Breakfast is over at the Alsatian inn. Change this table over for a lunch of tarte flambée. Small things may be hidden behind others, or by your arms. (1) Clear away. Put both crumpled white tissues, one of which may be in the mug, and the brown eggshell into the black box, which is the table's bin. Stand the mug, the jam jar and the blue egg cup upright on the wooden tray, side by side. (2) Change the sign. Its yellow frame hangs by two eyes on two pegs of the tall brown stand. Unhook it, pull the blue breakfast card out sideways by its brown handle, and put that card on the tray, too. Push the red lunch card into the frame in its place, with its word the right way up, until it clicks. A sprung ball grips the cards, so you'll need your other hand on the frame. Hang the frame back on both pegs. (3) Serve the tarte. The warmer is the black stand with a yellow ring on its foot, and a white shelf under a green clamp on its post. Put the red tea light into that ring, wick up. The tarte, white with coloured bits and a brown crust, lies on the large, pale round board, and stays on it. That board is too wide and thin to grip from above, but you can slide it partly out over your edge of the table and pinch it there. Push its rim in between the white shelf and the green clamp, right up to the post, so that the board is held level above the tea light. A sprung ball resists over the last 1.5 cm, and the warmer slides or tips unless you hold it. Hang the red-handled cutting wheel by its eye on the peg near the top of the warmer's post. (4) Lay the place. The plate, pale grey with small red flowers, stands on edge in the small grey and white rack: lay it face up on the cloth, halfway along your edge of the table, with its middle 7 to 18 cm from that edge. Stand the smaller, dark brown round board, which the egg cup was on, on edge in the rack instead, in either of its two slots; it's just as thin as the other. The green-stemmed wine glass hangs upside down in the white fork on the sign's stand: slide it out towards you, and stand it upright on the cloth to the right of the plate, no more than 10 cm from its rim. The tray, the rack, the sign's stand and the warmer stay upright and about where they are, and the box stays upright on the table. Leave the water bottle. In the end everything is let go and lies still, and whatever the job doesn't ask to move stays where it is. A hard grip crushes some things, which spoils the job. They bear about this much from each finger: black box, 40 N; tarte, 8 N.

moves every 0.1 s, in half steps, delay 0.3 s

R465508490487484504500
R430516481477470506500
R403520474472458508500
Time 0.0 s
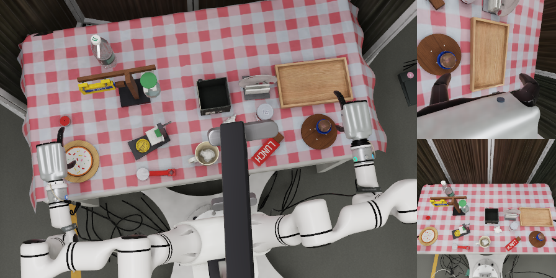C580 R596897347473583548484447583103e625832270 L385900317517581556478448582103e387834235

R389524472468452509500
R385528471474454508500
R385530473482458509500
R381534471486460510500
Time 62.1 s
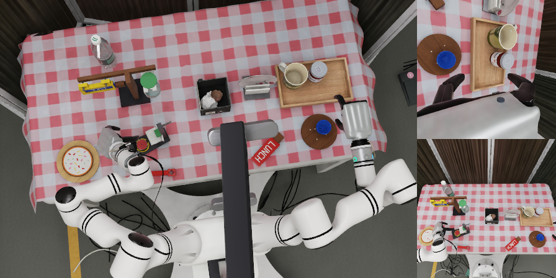C580 R596897347473583548484447583068e621832282 L426926332555571544417544533075e401854266

L470476521519452457500
L474480522519450457500
L480484521518452454500
L480484521518452454500
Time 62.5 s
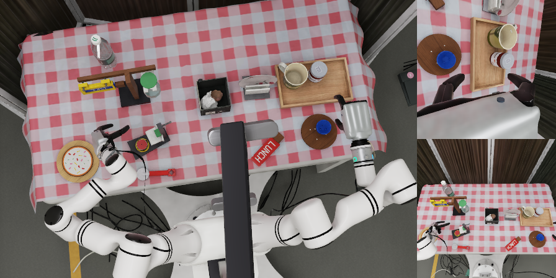C580 R596897347473583548484447583068e621832282 L421921336555548568425564515075e397855256

L478484521519450457500
L480484523519452457500
L480484523518452454500
L478482523520452455500
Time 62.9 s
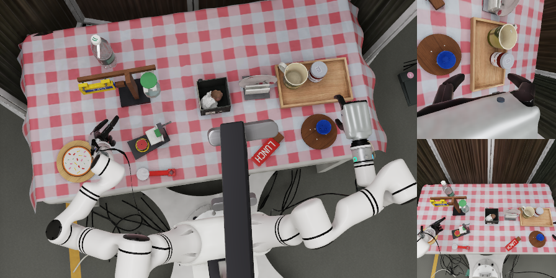C580 R596897347473583548484447583068e621832282 L415916342533519592449586501075e399862249

L478482523520454455500
L480486523517458458500
L482488525516462462500
L486500538510476475500
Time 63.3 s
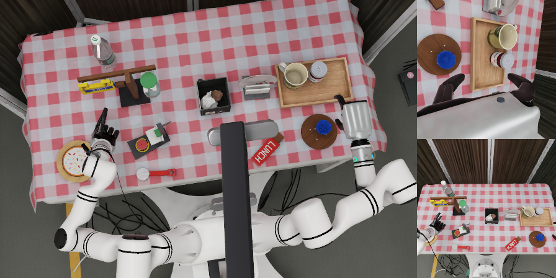C580 R596897347473583548484447583068e621832282 L410912346502499600480598501075e403868245

L488514551506488487500e506498535
L495508534503494494500
L502502511
hold
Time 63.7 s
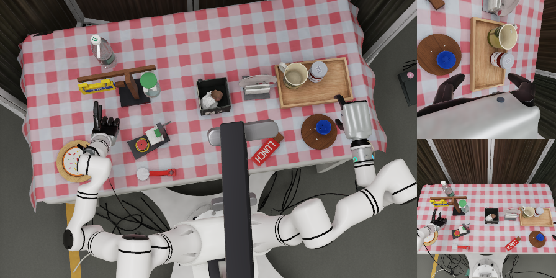C580 R596897347473583548484447583068e621832282 L406912354482493598498600507075e406872247

hold
hold
hold
hold
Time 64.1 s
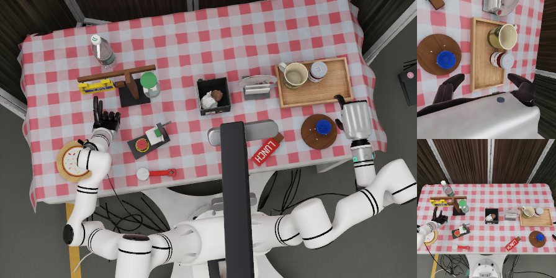C580 R596897347473583548484447583068e621832282 L406912355481493598499600507075e406871250

hold
L497498520
L494498538
L495494544
L496494540
L497494530
L498494522
L500496512
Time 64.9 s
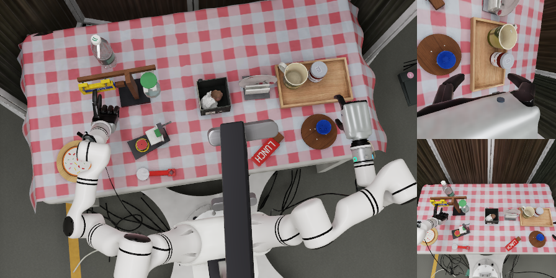C580 R596897347473583548484447583068e621832282 L405912363481494598498600506075e407869256

L501496506
hold
hold
hold
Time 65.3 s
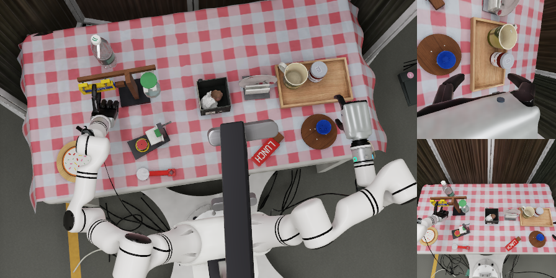C580 R596897347473583548484447583068e621832282 L404912365481494598498600506075e407868259

L500498502502500498460
L500498500500500498460
L500500498500500500460
L498500500500500500460
L500500500500500500460
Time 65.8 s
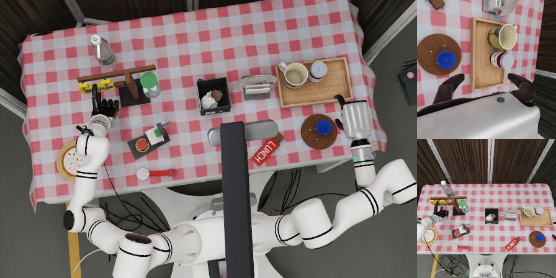C580 R596897347473583548484447583068e621832282 L405911366481493598499600507062e407868259

hold
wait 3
R488502496490500513472 L500500500498500500490
R475506492480500525472 L498498500496498499490
R467508489471500532489 L499496494
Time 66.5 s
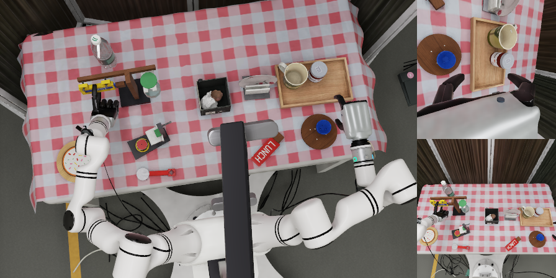C580 R596897347473583548484447583068e621831283 L405912366481493598499600507062e407868259

R464508486466498537500 L502496486
R461510488465498539500 L502498476
R460512487463500539500 L503502468
R458514487461498538500 L510494453498502500490
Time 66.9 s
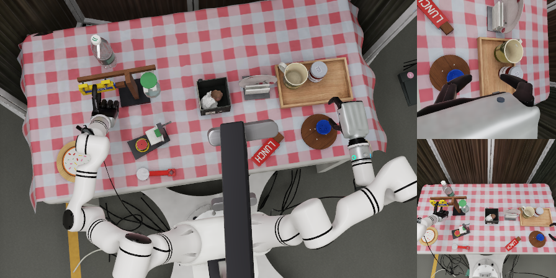C580 R590898345455583534494459591044e620827284 L405911365480495598499600505062e407868259

R457514489462498536500 L518484440496504501490
R457516491462496534500 L547470447489522508490
R455516493460496536500 L574458457481542515490
R456520495460494534500 L586450471477550517490
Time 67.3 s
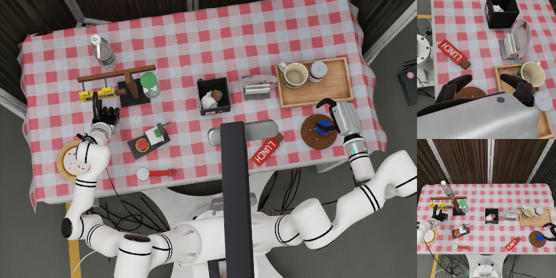C580 R581900343430571512502485599044e618819287 L406909357481495598499600505062e405868254

R454520495460494532500 L586452480477550519490
R453522492460496532500 L587450490479552517490
R447524489462496534500 L588450494479552517490
R443528487462500536500 L587450502479552515490
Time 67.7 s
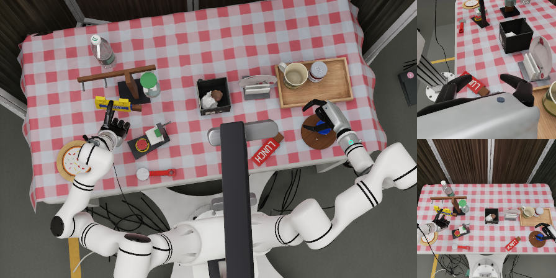C580 R571903341412548493500516599044e614815291 L422902349509509599489599492062e400860257

R440528484464504537500 L590452507480554513490
R435528477464508537500 L590458509482552511490
R431528473464512537500 L592466509484552512490
R430526472463512539500 L597484504486552512490
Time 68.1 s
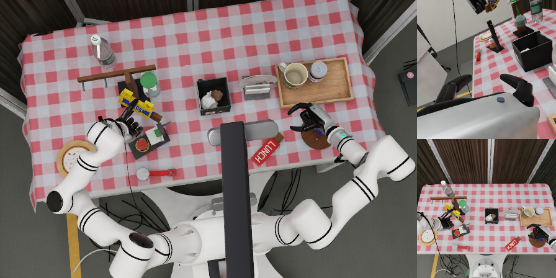C580 R560907339403517484493542590044e611819296 L441892347545526585474595485062e402846273

R427524474463514541500 L604500499488554512490
R429528474465512539500 L607522489490554511490
R427528474463510541500 L608536485492552509490
R427526476463506541500 L607544489498552510490
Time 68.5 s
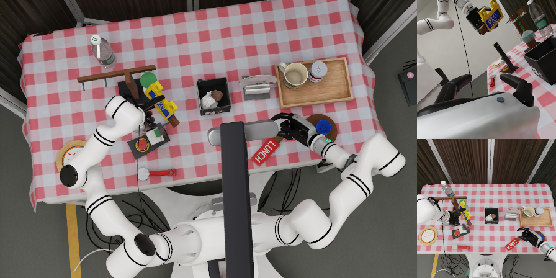C580 R544912334402482495484564575044e608831300 L463887349574541554458590490062e415835290

R427524478465504541500 L607546493502550511490
R428524482467504539500 L606550499504550513490
R428522482467504539500 L605552503508550513490
R432516485472502536500 L596548507510544512490
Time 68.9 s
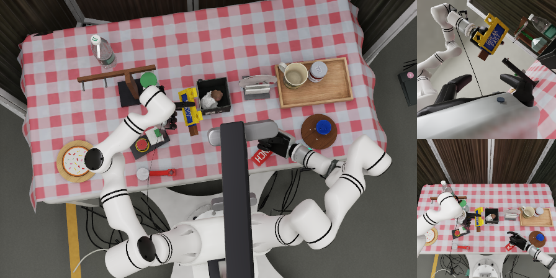C580 R532917330410457509470575559044e604843301 L482894346585547525451587504062e429834297

R434510485475502530500 L586544508510540512490
R446492497485500518500 L567534509511532510490
R452478506495498507500 L558528505509526508490
R476484510 L530516503503512505490
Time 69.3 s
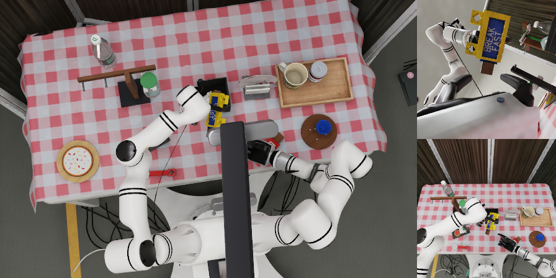C580 R518921328425438525451576542044e597856301 L502904347584554498449582526062e447835301

R493494503 L510506500
hold
hold
hold
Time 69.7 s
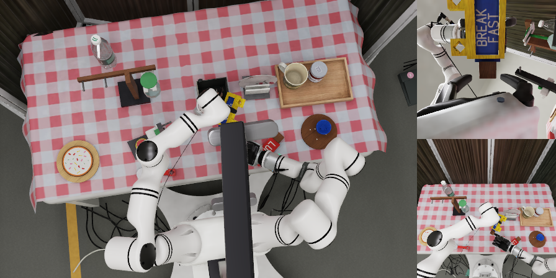C580 R511918328429435528446575538044e593858302 L511908348581557489450578538062e459835300

R491496507
R480488511
R478484513
R480484509
R487488506
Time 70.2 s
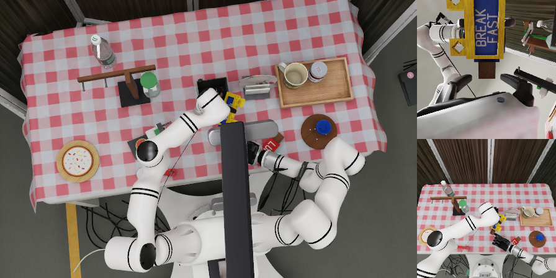C580 R510918329429435528447575538044e593858303 L511908348581557489450578537062e459835300

R489490504
R495496503
hold
hold
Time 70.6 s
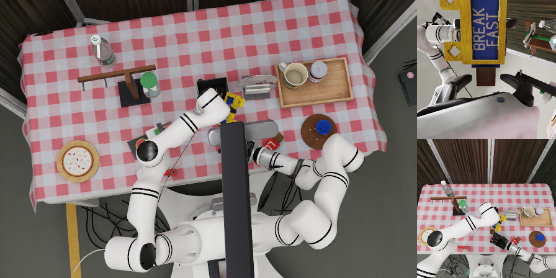C580 R506915330429435528446575538044e592856305 L511908348581557489450578537062e459835300

hold
R500500502502500498460
R500500502502500498460
R500498500500500500476
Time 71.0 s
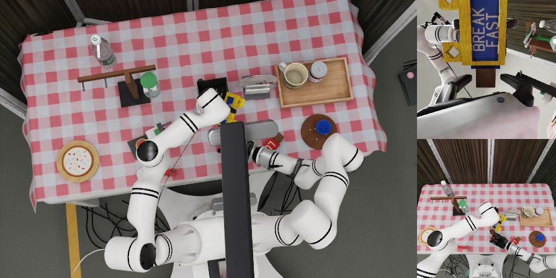C580 R506915330429435528446575538044e592855305 L511908348581557489450578537062e459835300

R500498500500500500476
R500500500500500500476
hold
hold
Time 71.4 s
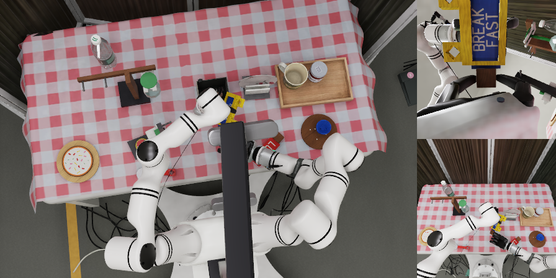C580 R506915330429436527447575539028e592855305 L511908348581558489450578537062e459835300

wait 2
R498500498
R497502493
R496502487
R493504483
R492506474
R489508468 L501500504
R483512457 L501498506
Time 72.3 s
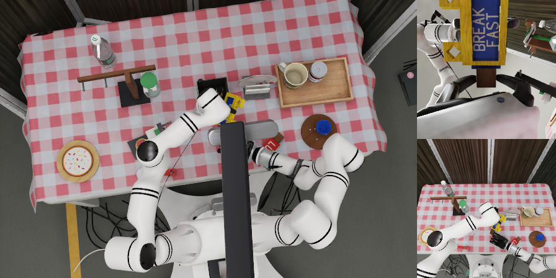C580 R505915330429436528447575539028e592856304 L511909348581558488450578537062e459836300

R483512455 L499498504
R484514449
R481516442
R479516440
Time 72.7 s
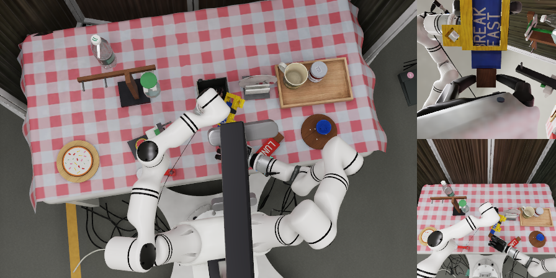C580 R503916323428435526447575540028e592860302 L511909348581558489450578537062e459836300

R479516442
R482514446
R484512451
R486510459
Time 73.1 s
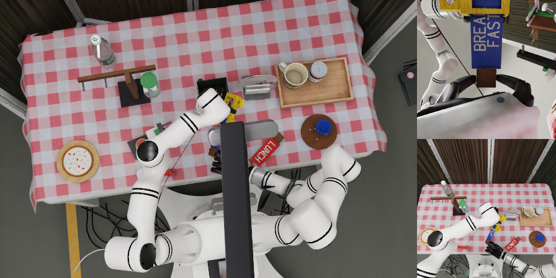C580 R499920312428436526447575539028e592866297 L511909348581558489450578537062e459836300

R489508466
R495504483
R497502493
hold
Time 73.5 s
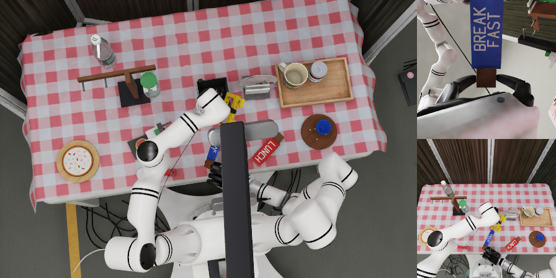C580 R497921304428436527447575539028e591870293 L511909348581558489450578537062e459836300

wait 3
R497498469509498495490
R494496438520496489490
R509482435529494482490
R527470448541492474490
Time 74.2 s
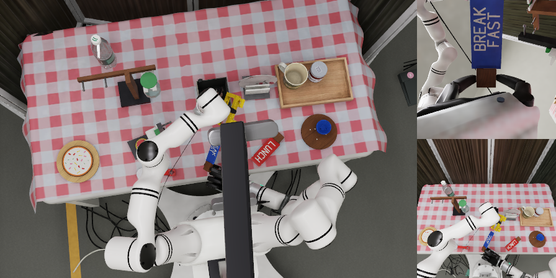C580 R496922302428436525447575540028e592872291 L511908348581558489450578537062e459836300

R565476498542494468490
R500500500500500500490
R500500500500500500490
R488494472524484488490
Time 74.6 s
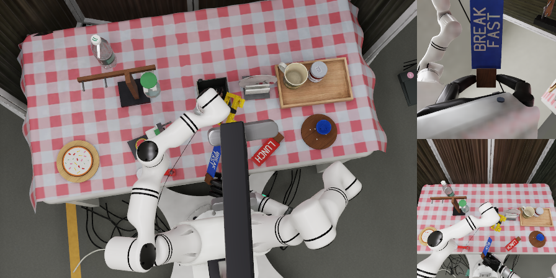C580 R499918291416445501456568558028e596873287 L511908348581558489450578537062e459836300

R512496502507498495490
hold
hold
hold
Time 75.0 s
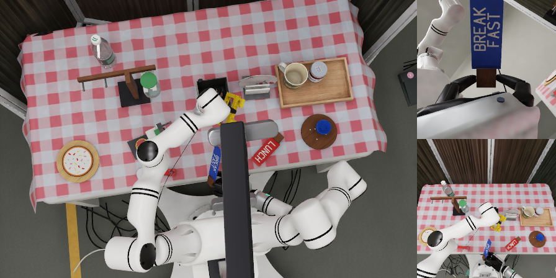C580 R499918291416445501456568558028e598871287 L511908348581558489450578537062e459836300

R522500512
R543502525
R565502525517496484490
R578496517531494471490
R591496537530494466490
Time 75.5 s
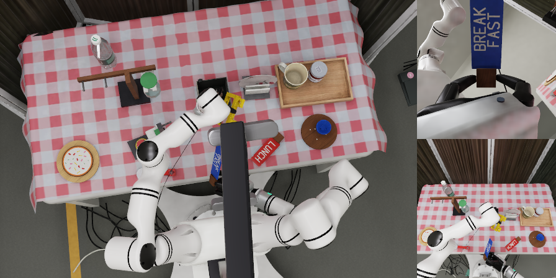C580 R503918293416445501456569558028e600867288 L511908348581558489450578537062e459836300

R598502558528494464490
R596506572530492464490
R591508576526492468490
R591510578523492469490
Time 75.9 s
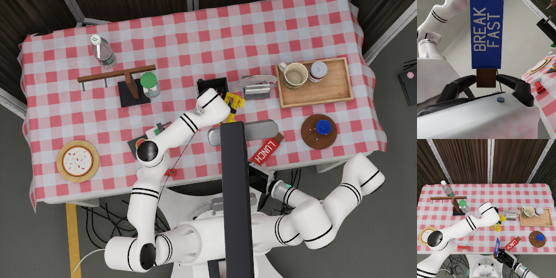C580 R518918299408464488466564569028e607856292 L511908348581558489450578537062e459836300

R590510580523494469490
R591508578524492467490
R591506576524492465490
R594506572524490463490
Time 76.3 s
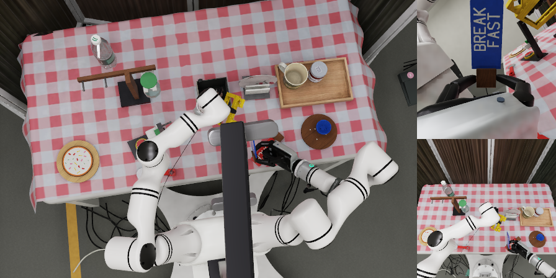C580 R539920316403492478477557579028e610839297 L511908348581558489450578537062e459836300

R596506570525490461490
R599502567527488460490
R601500565527488458490
R603498561527486456490
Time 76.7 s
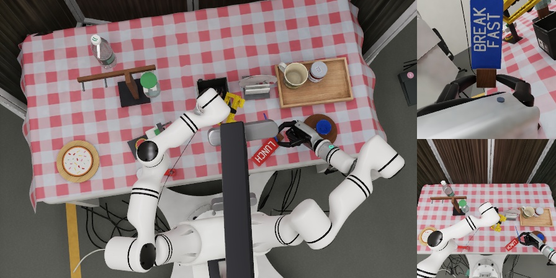C580 R555921329405517473484548586028e610830299 L511908348581558489450578537062e459836300

R604498557528486454490
R604498557530486452490
R602496557530486452490
R598500560528488452490
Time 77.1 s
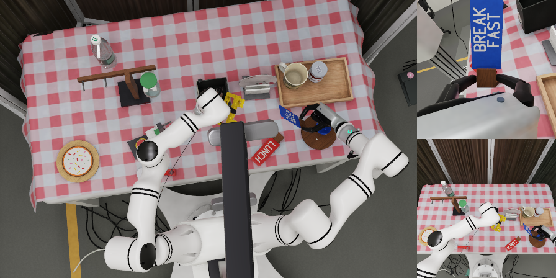C580 R576922342419551471488535593028e610823299 L511908348581558489450578537062e459836300

R595506562528490452490
R586518571528490452490
R575530575526490452490
R550546579523494455490
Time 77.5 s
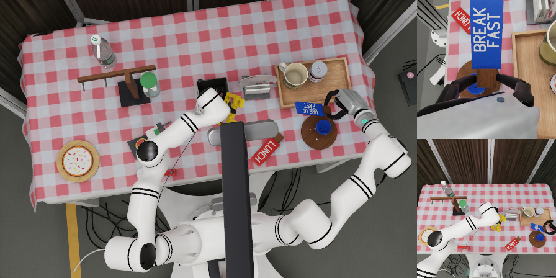C580 R597922354447582478487518598028e610821298 L511908348581558489450578537062e459836300

R533558582521496459490
R514566563515498472490
R507568546509500481490
R503562521504500490490
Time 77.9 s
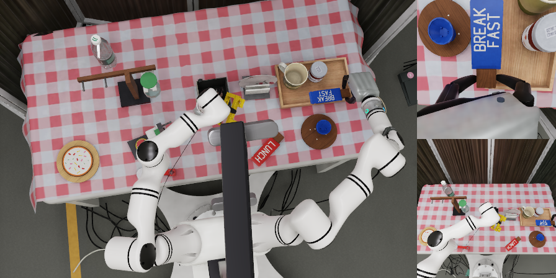C580 R613930373486599495483503598028e608832300 L511908348581558489450578537062e459836300

R500556502
R501536496
R501522496
R500508500
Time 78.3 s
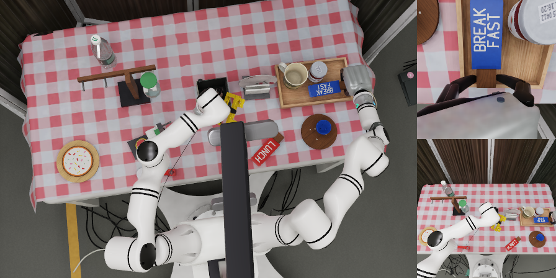C580 R614942379494600500483499598028e604846300 L511908348581558489450578537062e459836300

R500506498
R501504496
R501502496
R501502496
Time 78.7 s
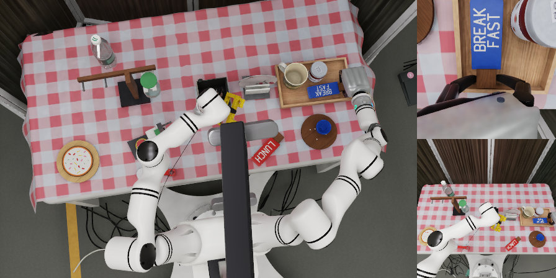C580 R614944379495600500482499598028e603850300 L511908348581558489450578537062e459836300

hold
hold
R502500500500500502520
R502500500500502502520
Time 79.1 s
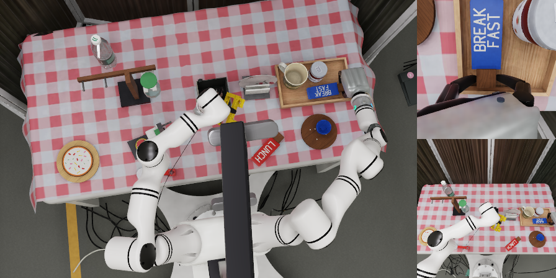C580 R613945378495600499482500598028e603850300 L511908348581558489450578537062e459836300

R500502500500500500515
R496502497500500502505
hold
hold
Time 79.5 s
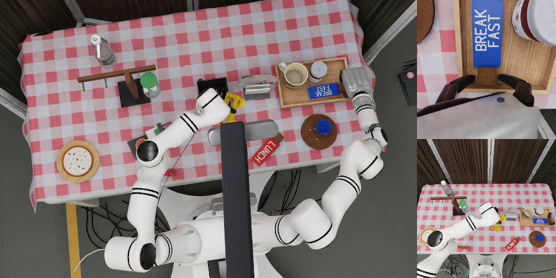C580 R614944379494600499483500599036e603850299 L511908348581558489450578537062e459836300

hold
hold
R493470493500498500500
R484438483500494500500
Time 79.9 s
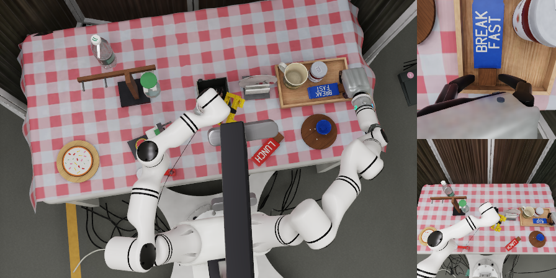C580 R614944378494600499483500599036e604848300 L511908348581558489450578537062e459836300

R452444460501486504500
R424472431501478506500
R400486417496472510500
R399478425499470508500
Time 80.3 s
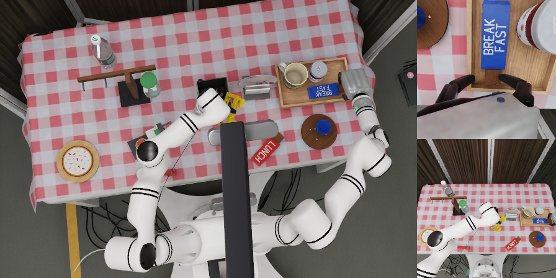C580 R611938375495600499479500598036e606841300 L511908348581558489450578537062e459836300

R400482431499468506500
R396494430497468508500
R403514425497470506500
R407528422497470504500
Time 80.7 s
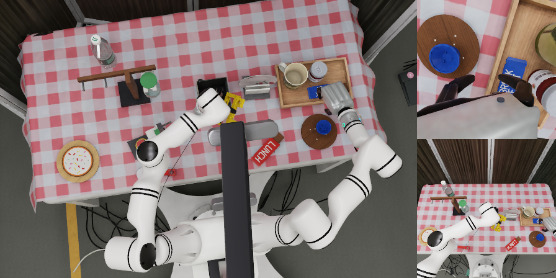C580 R589934357490599496456500590037e609833299 L511908348581558489450578537062e459836300

R413534427495470503500
R417530436497472504500
R431522452497476504500
R439518462497478504500
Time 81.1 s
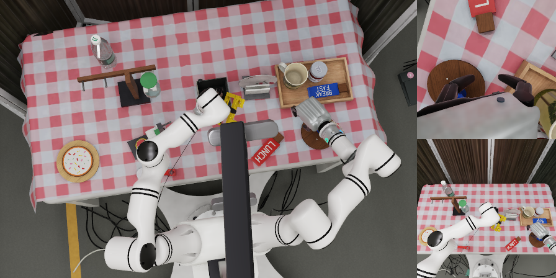C580 R570939342490599491437500578037e608835300 L511908348581558489450578537062e459836300

R468510483500488500500
R489504494
hold
hold
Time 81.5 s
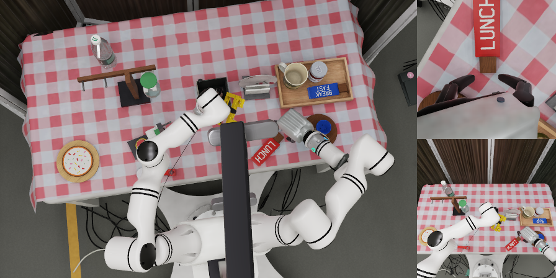C580 R560942335490599489428500569037e606839301 L511908348581558489450578537062e459836300

hold
R494514499
R492528497
R493532495
R497528495
